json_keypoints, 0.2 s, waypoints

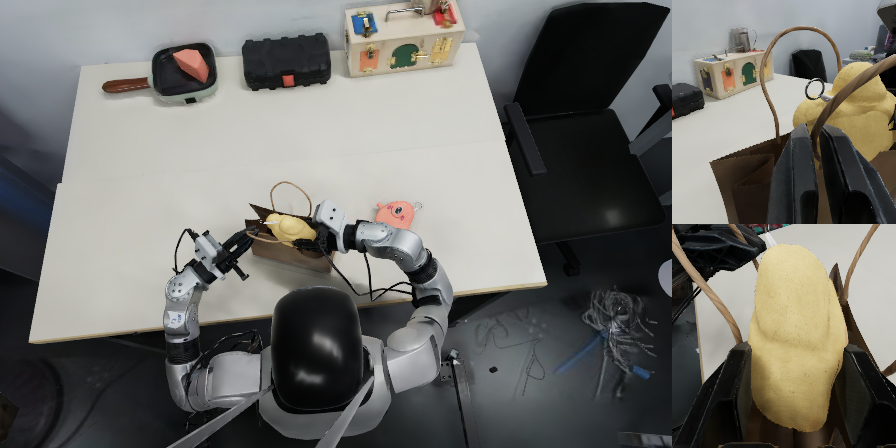R 272 36 178, 27 91 -31, 92 -33 -19, 38. L 275 126 199, 60 -80 6, -80 -60 0, 4. Camera -38 -23 976, 38 -2 -93, -8 -100 -1
{"right": {"points": [240.1, -73.0, 215.4, 245.4, 46.2, 183.8, 299.2, 26.8, 173.0]}, "left": {"points": [202.7, 221.9, 191.5, 265.1, 119.0, 199.1, 284.3, 133.5, 199.0]}}

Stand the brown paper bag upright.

{"right": {"points": [244.3, -69.3, 216.5, 250.2, 49.7, 184.8, 302.9, 30.6, 174.3]}, "left": {"points": [202.6, 221.9, 191.6, 266.7, 120.3, 199.3, 282.7, 132.3, 199.2]}}
